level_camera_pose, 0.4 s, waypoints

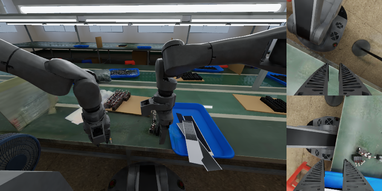R 84 455 384, 0 100 0, -10 0 100, 59. L -197 480 369, -8 99 15, -91 0 -42, 31. Base. Camera 550, 0 51 86, 100 0 0
R521614346500600500490500600059 L451620342492599515409500458031 B500500500

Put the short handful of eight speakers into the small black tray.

R521614346500600500490500600060 B520499503
